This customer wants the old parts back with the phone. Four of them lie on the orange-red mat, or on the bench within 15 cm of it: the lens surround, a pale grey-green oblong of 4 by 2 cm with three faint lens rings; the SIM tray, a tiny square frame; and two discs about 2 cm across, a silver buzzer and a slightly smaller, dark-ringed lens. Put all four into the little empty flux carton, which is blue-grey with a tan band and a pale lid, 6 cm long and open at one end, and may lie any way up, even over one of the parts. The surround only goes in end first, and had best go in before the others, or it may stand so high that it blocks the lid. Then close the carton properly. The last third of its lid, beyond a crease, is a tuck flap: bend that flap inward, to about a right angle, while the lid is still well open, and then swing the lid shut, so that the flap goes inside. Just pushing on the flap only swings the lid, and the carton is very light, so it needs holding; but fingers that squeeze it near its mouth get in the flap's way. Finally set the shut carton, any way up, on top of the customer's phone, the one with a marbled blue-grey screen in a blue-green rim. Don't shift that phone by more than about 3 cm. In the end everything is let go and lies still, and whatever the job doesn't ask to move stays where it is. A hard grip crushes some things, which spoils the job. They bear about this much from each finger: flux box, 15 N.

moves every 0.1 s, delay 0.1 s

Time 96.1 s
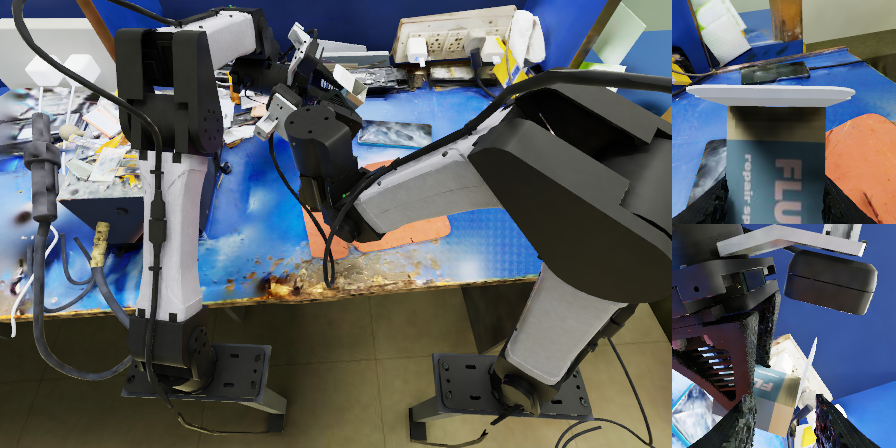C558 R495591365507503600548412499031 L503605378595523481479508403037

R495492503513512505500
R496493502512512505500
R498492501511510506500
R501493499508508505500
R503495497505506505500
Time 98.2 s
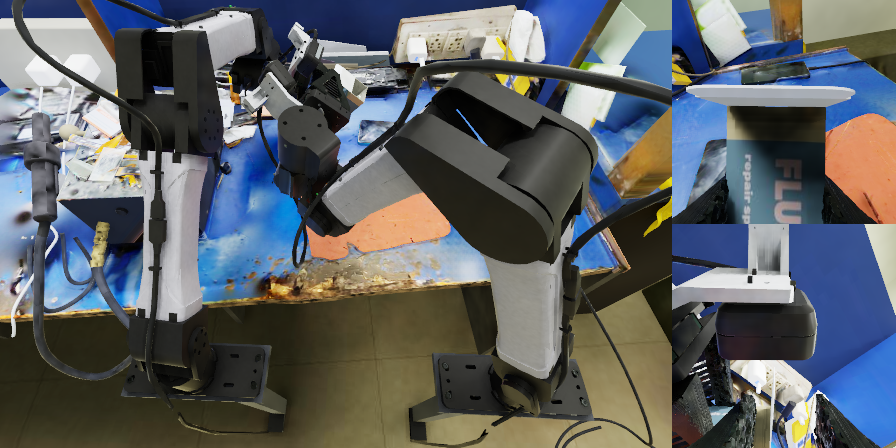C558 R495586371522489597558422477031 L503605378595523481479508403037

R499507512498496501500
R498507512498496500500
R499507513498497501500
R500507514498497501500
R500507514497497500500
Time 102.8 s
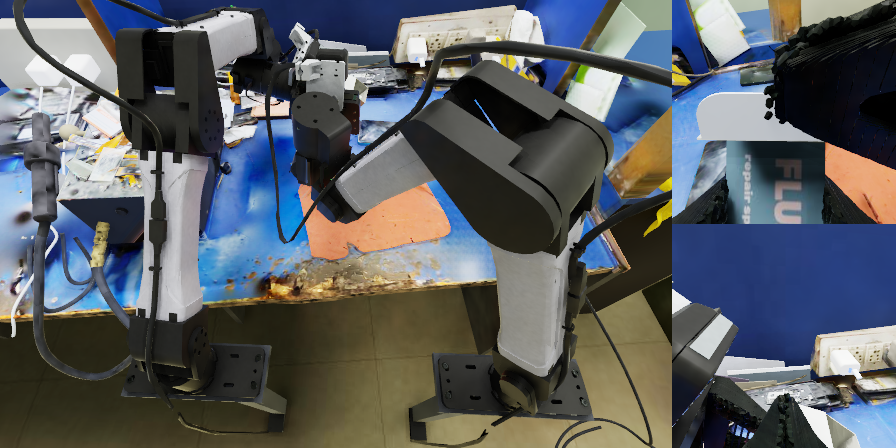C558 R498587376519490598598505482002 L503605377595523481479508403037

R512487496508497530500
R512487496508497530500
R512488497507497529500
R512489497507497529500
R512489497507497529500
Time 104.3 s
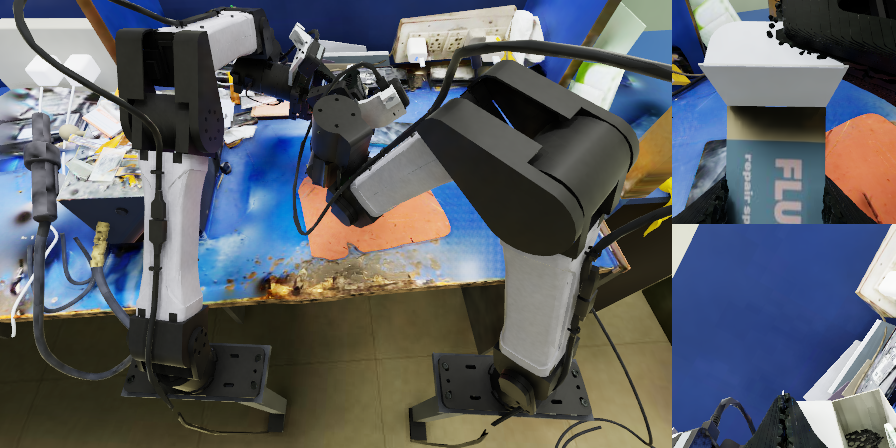C558 R505585374522487597544590503002 L503605377595524481478508403037

R505501499504496525500
R505502499504495526500
R504503499504495526500
R504503498504495526500
R502504499504495525500
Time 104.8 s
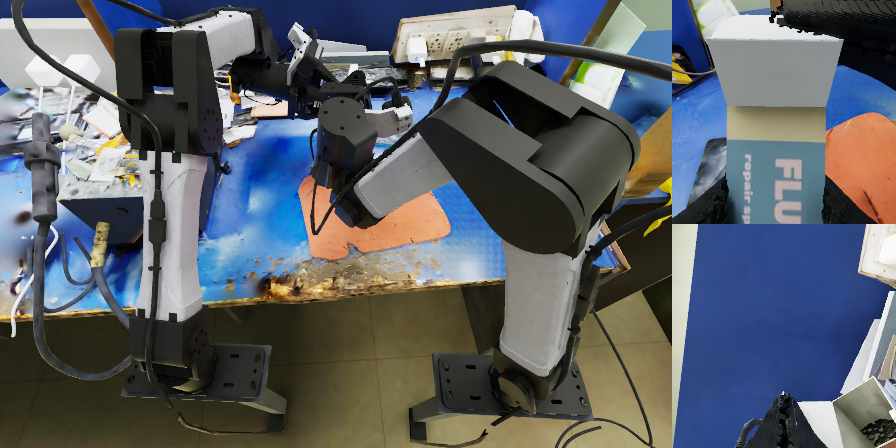C558 R507586374523487596511599511002 L502605378595524482479508403037

R503503498502496517500
R504502498501496510500 L502499499
R503502498500497504500 L502499499
R502501498499497500500
R500500498498497498500
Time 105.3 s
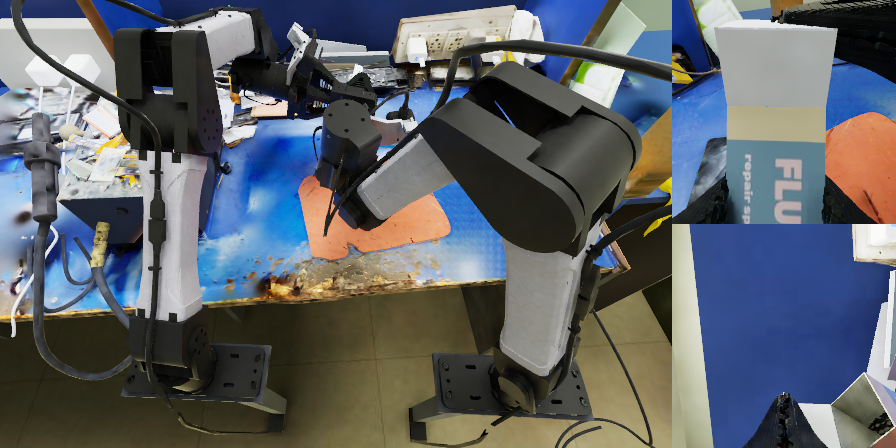C558 R509587374524487596493599515002 L503605378595524482479508403037

R499500499498497497500
R499500499498497497500
R499500499498497497500
R498500499498497497500
R498500499498498497500
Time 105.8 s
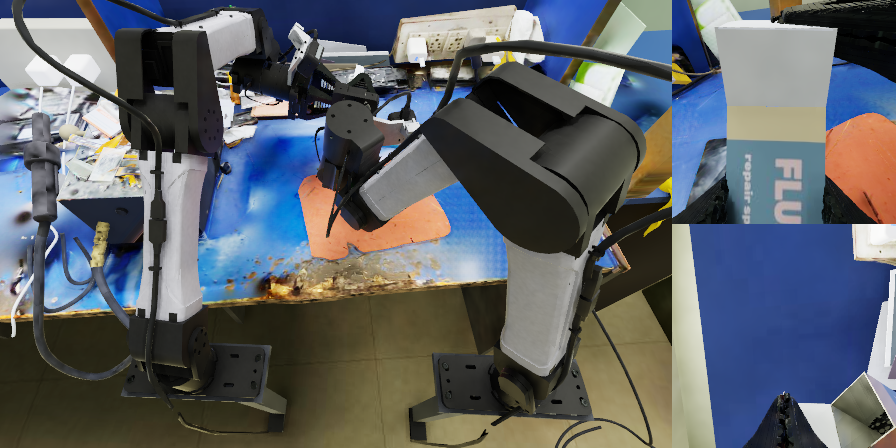C558 R510587374523487596493599515002 L503605377595524481479508403037

R497500500498498498500
R497500500
R498501500
hold
hold
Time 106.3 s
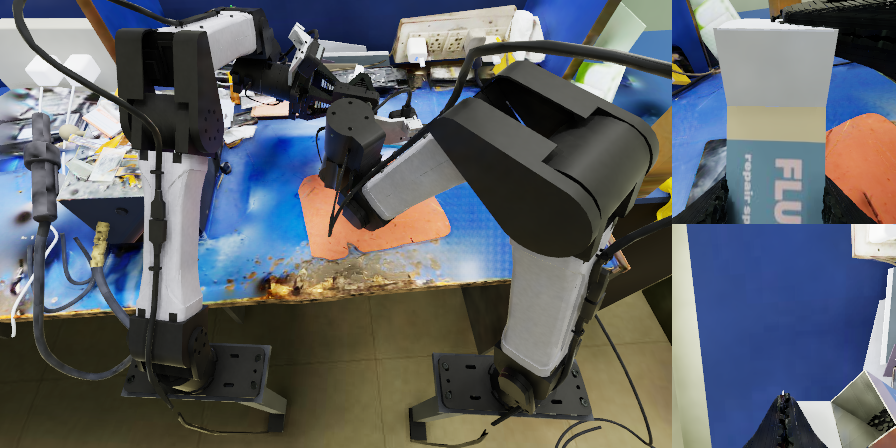C558 R509587374522488597495599513002 L503605377595524481479508403037

hold
R501498498500500500509
R503496497500500500509
R502497486500500500505
R501495477
R501496473502502502500
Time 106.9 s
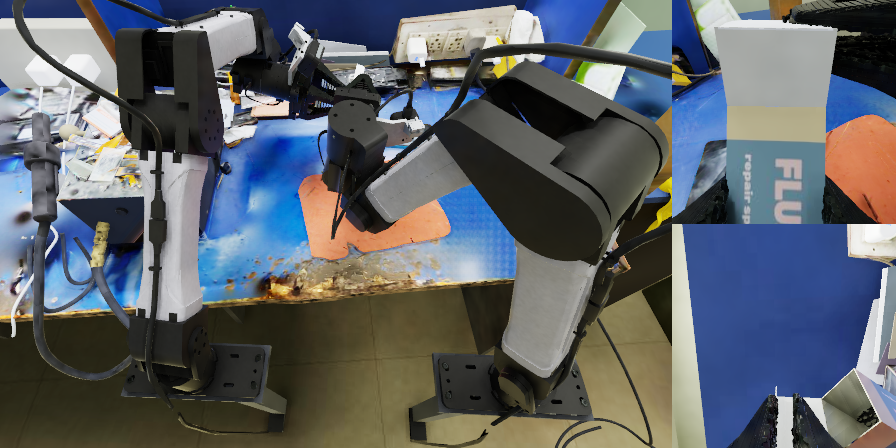C558 R510588371519490598497599511010 L503605377595523481479508403037

R500495473503503503500
R497492478504505503500
R493487482505506504500
R489483489505507505500
R489484495505507504500
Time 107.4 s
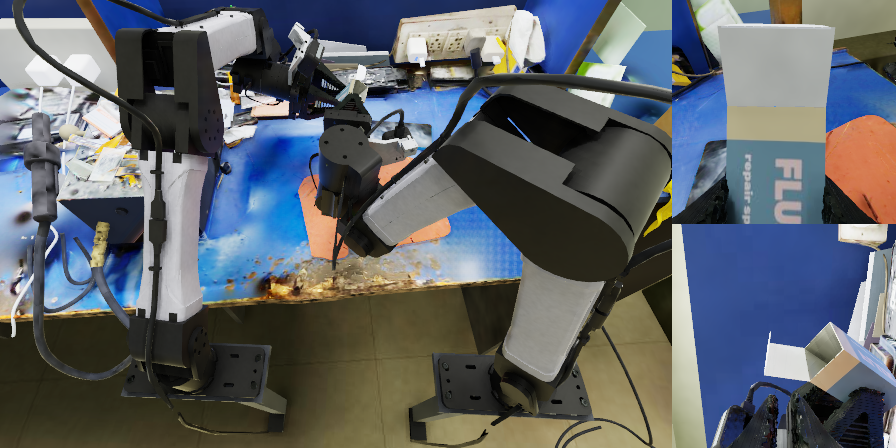C558 R503590363515491598498600510010 L503605378595523481479508403037

R490485500504507504500
R495492502503507503500
R496498504501507501500
R497501506501506501500
R496500507501506501500
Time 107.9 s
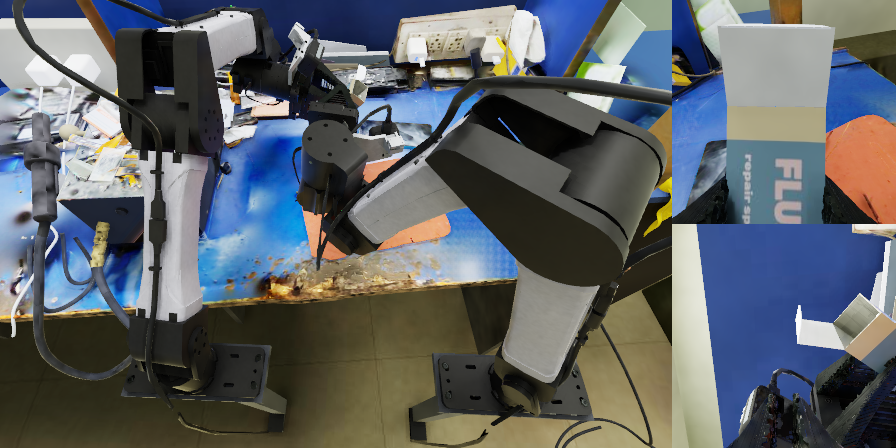C558 R500585363518488598495599513010 L503605378595523481479508403037

R495501507500505500500
R495502508500505499500
R495503507500505499500
R497505506499505498500
R499506504499505498500
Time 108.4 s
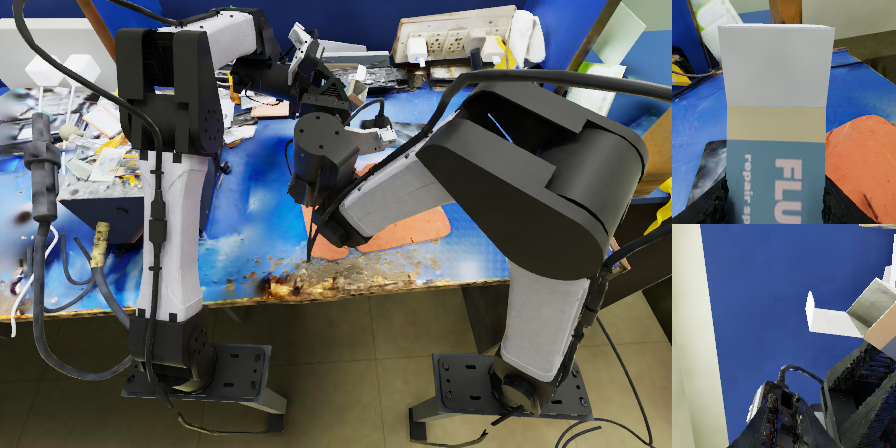C558 R498584365518487597493599514010 L503605378595523481479508403037

R501506503499505498500
R501505503499505499500
R501505503499505499500
R501505503499505499500
R501505502499504499500
R501503500500503499500
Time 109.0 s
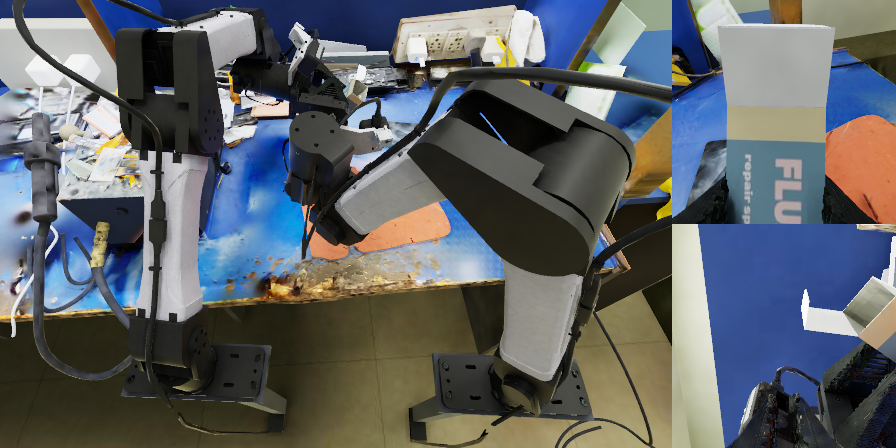C558 R498585366521488597495599513010 L503605378595523481479508403037

hold
hold
R500497499
R500496499
R499497500
